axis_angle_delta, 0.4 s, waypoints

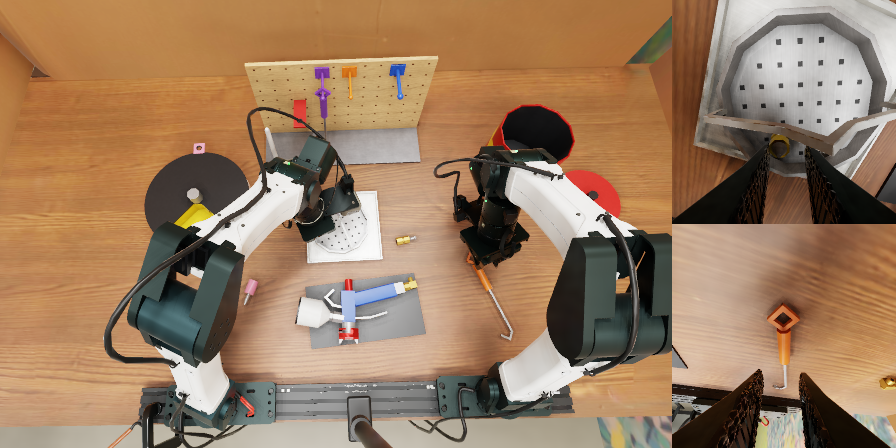R 243 -264 64, -34 -13 -93, 35 -94 0, 31. L 340 63 35, 5 -16 -99, -93 -36 1, 30. Camera 68 26 801, 34 0 -94, -3 -100 -1

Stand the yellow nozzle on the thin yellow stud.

right position: 0.0 0.0 0.0; rotation: -0.05 -0.78 0.63 0.1; gripper: 3.1
left position: 0.7 -0.3 -0.5; rotation: -0.59 -0.81 0.00 0.2; gripper: 2.9
